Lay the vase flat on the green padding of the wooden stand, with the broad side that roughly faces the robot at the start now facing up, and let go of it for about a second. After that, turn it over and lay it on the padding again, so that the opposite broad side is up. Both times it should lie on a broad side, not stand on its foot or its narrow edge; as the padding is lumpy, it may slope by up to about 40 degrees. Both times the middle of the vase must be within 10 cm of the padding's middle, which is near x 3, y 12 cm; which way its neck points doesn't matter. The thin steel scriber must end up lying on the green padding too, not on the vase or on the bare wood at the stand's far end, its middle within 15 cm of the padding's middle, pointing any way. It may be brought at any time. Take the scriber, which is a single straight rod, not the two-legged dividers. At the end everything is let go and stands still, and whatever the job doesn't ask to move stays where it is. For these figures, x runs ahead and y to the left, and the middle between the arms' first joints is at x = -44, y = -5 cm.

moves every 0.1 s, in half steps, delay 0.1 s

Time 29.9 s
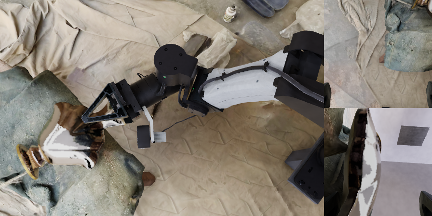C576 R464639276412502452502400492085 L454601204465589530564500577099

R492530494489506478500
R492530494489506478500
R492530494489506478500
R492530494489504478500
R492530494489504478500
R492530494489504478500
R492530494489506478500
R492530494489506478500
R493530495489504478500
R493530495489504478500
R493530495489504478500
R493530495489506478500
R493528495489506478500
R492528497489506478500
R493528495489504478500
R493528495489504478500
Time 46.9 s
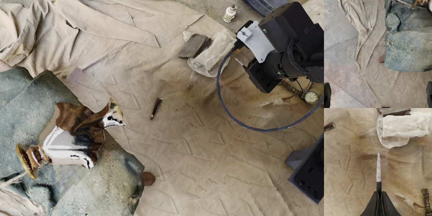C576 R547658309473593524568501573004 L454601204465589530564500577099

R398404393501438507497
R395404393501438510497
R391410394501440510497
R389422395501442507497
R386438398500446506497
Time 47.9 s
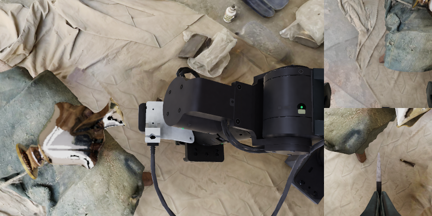C576 R501630266455589498497501600004 L454601204465589530564500577099

R378508407498476507497
R375514413498482507497
R378518418498486507497
R383520424498490507497
R398526435498492504497
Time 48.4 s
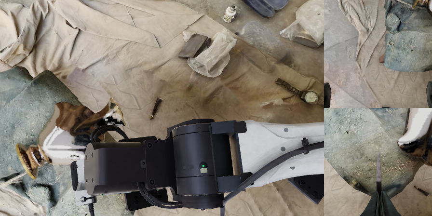C576 R479634249456589490480501598004 L454601204465589530564500577099

R407530443500494500497
R429544459500498494497
R447554470501500489497
R470560481502502487497
R478558487502502487497
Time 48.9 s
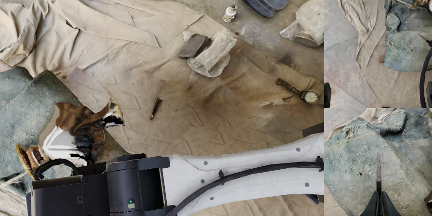C576 R463641240458590488476501597004 L454601204465589530564500577099

R486550491502502493497
R486540491
R488536492
R488542492
R486532491
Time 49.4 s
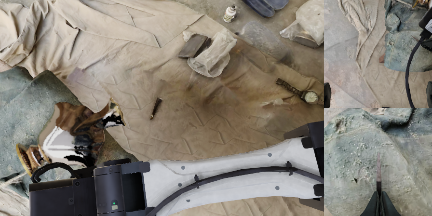C576 R463649240463592489476502597004 L454601204465589530564500577099

R484518490
R484512490501502504514
R484514490501502504510
R482514492501502504518
R482516500501504504510
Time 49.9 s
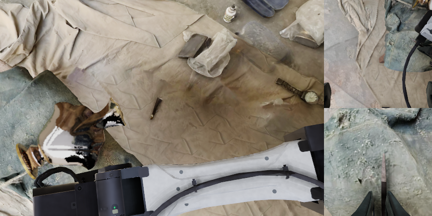C576 R464651238464593488475502597016 L454601204465589530564500577099

R487502501500504503508
R490488506503504503500
R494464508501504504500
R499440511501504504500
R520418514499504511507
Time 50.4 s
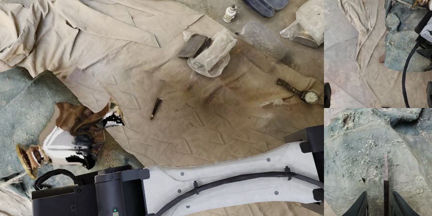C576 R464649237464593488474502597025 L454601204465589530564500577099

R541404520498504515507
R573396526497504524507
R583384528494504535500
R551412519494504532500
R504438507494502527500
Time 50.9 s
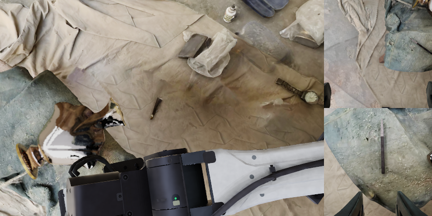C576 R480635242459590488476502597035 L454601204465589530564500577099

R470472500497502518500
R475500498499502508500
R479502497498502507500
R480504499
R482504497
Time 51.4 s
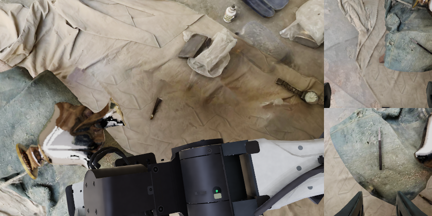C576 R480629242451587487476501597035 L454601204465589530564500577099

R483504499
R483502499
R483502499
R483502499
R484502500
R484502500
R483502499
R483502499
R483502499
R484502500
R484502500
R486504499
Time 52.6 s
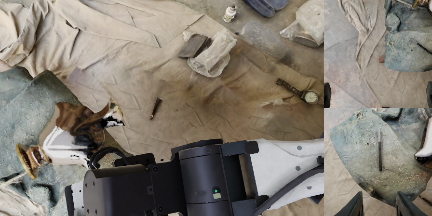C576 R480629242451586487476501597035 L454601204465589530564500577099

R487504501
R489504499
R489506499
R489506499
R489506499
R489506499
R489506499
R492506499
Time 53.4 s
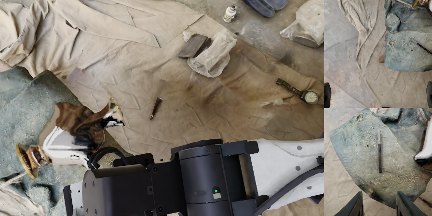C576 R479628242450585487476501597035 L454601204465589530564500577099

R493506501
R496504501
hold
hold
hold
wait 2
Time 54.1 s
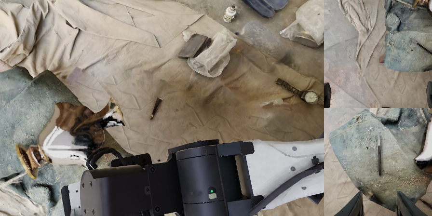C576 R478629242450585487476501597035 L454601204465589530564500577099

hold
hold
hold
hold
hold
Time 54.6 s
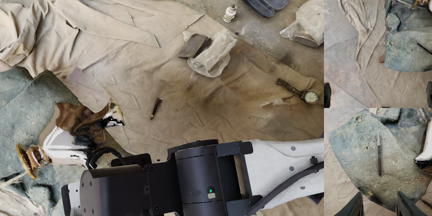C576 R478629242450585487477501597035 L454601204465589530564500577099

done
